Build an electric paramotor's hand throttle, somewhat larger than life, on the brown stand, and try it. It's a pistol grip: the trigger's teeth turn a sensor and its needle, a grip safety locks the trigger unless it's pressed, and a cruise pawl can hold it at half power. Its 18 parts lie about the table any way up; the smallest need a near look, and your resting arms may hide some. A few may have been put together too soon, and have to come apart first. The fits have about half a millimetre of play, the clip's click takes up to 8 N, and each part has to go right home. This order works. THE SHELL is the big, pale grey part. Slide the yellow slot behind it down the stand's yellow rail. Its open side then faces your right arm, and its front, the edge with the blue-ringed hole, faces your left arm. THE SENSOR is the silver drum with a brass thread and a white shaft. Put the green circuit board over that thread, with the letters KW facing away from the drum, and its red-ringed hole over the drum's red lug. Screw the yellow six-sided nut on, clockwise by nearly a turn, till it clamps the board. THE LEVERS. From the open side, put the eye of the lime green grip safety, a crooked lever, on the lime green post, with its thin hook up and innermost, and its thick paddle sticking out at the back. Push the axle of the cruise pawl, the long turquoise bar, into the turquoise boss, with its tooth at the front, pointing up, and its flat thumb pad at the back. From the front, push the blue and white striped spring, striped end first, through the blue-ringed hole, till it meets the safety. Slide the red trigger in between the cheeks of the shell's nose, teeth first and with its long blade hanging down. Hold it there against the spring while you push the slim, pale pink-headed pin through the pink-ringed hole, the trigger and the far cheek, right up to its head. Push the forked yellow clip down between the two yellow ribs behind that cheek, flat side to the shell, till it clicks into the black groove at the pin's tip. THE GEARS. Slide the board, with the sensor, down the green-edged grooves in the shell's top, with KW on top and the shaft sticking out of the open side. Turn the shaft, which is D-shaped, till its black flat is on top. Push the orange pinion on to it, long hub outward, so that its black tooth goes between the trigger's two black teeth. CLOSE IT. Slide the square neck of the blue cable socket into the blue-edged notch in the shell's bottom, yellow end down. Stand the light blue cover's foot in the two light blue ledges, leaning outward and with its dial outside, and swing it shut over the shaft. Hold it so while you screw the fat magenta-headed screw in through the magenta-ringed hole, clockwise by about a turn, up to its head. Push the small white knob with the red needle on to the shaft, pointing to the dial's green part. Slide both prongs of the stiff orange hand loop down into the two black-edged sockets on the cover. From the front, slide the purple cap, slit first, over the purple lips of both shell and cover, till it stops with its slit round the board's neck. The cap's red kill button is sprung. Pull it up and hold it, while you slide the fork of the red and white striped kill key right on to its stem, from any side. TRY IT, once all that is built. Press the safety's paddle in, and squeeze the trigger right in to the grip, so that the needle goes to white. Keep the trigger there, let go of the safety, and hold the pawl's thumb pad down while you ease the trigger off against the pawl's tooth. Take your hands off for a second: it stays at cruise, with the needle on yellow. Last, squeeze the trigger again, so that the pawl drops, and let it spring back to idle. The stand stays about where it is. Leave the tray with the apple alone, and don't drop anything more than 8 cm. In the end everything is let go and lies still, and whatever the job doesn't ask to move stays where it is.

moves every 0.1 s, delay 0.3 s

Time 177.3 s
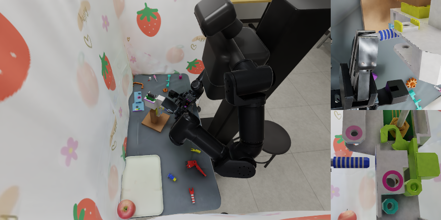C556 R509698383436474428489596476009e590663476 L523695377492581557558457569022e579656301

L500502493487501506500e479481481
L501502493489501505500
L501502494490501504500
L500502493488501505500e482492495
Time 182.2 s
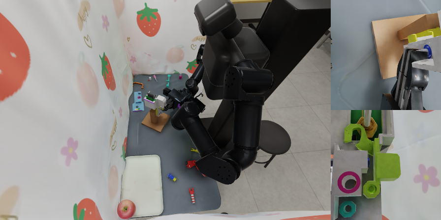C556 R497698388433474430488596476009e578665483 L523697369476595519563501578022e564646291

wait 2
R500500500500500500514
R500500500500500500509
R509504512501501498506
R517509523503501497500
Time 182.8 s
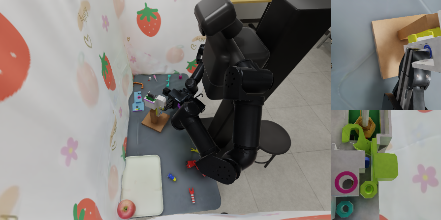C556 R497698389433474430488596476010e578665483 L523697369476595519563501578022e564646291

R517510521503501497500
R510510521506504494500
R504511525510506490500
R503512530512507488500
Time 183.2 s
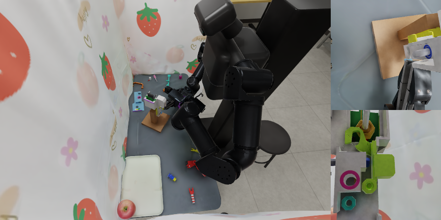C556 R500700394432478430490597479017e581662487 L523697369476595519563501578022e564646291

R502511531512507488500
R500511530512507488500
R499511529512507488500
R498511529512507488500
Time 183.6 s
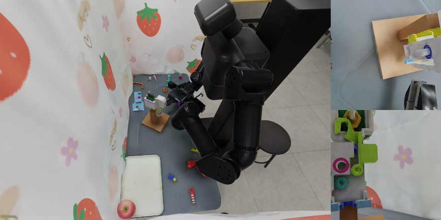C556 R501705404425498434502600494017e587657494 L523697369476595519563501578022e564646291

R497511529512507488500
R496510529512507489500
R496509528512507489500
R496510528512506488500
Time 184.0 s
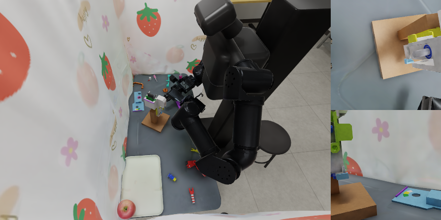C556 R499711416420524444521597512017e591652500 L523697369476595519563501578022e564646291

R495509528511506489500
R494509529512507489500
R495509529512507489500
R494508528512507489500
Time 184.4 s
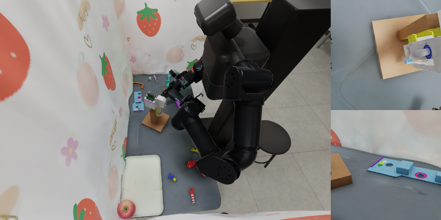C556 R497716428422547459539588526017e593649503 L523697369476595519563501578022e564646291

R493508529512507489500
R491505528512507490500
R490505529512507490500
R489504528512507490500
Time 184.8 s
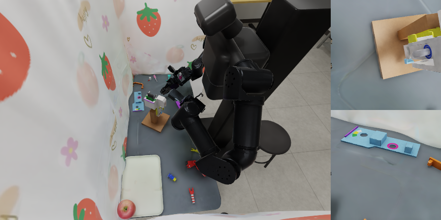C556 R496721441429567477558573536017e591648504 L523697369476595519563501578022e564646291

R489503529512507490500
R489501528511507490500
R488500529512507490500
R487498529512507490500
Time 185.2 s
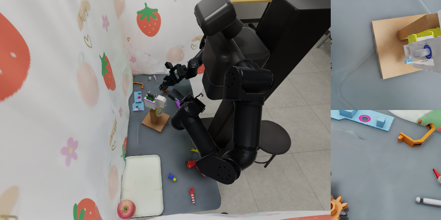C556 R493724453441581498573554542017e587651504 L523697369476595519563501578022e564646291

R486497529512507490500
R485496528512506490500
R485495528512506490500
R486496527511506491500
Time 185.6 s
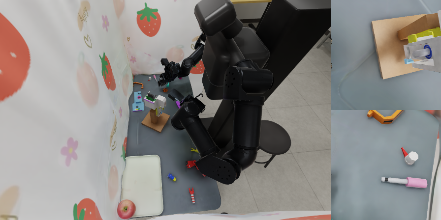C556 R491725466457588519585533541017e580654503 L523697369476595519563501578022e564646291

R487498524510506492500
R490499518508504494500e486507492
R491503511504502497500e492506492
R495507508502502498500
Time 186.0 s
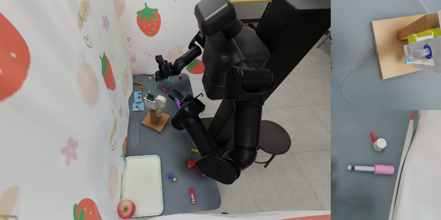C556 R487725477474589537592511537017e571656502 L523697369476595519563501578022e564646291

R497507507502502498500
R498506505
R498505504501501499500
R499505504502501499500
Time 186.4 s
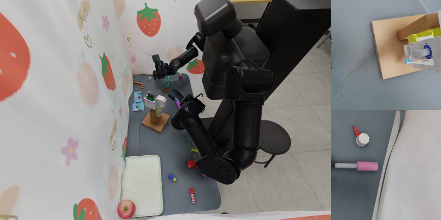C556 R484726483480588544594504534017e567658500 L523697369476595519563501578022e564646291

R498505504
R498506504501500498500
R499504502
hold
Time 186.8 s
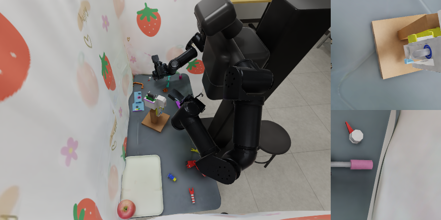C556 R483728485482587546594502533017e565659499 L523697369476595519563501578022e564646291

hold
hold
hold
hold
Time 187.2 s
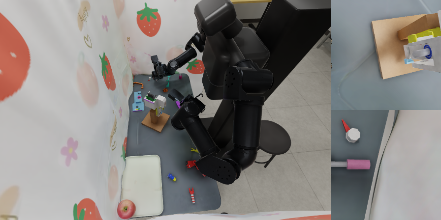C556 R483729486483587547594500533017e564659499 L523697369476595519563501578022e564646291

hold
R499506503500501500513
R499510506500501500513
R499508506500500500509
R498506505
R498506505
R498506505
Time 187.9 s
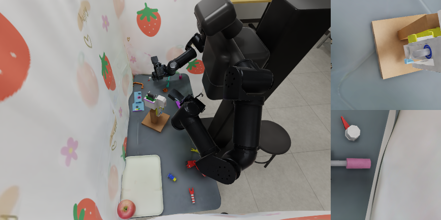C556 R483732487484587547595500532029e564659498 L523697369476595519563501578022e564646291

R498506504
R498505503
R498505504
R498505503
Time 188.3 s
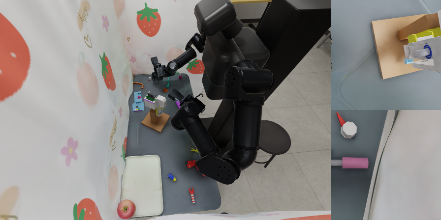C556 R482735489484587547595500533030e564659498 L523697369476595519563501578022e564646291

R499503502
hold
hold
hold
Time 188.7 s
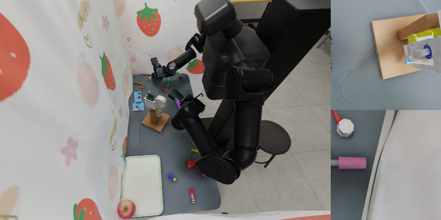C556 R482737490484587547595500533030e563660498 L523697369476595519563501578022e564646291

R499500500500500500471
R500500500500500500471
R500500500500500500482
R500500500500500500494
